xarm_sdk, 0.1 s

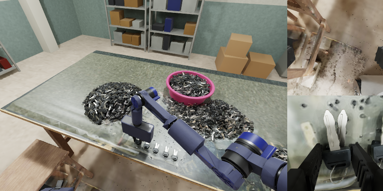R 591 24 21, 0 0 -100, -42 -91 0, 28. L 444 433 -234, 51 1 -86, 2 -100 0, 82. Base. Camera 217 0 669, 75 -1 -66, 0 -100 1
right.set_servo_cartesian([591.4, 24.4, 21.2, 179.9, 0.0, -24.8])
right.set_gripper_position(287)
left.set_servo_cartesian([444.2, 433.4, -233.5, -179.9, -30.9, 0.8])
left.set_gripper_position(850)
base.move(0.0, 0.0, 0.0)

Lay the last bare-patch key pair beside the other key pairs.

right.set_servo_cartesian([591.2, 24.5, 16.6, 179.8, 0.1, -24.9])
right.set_gripper_position(203)
left.set_servo_cartesian([444.3, 433.5, -233.4, -179.9, -30.8, 0.8])
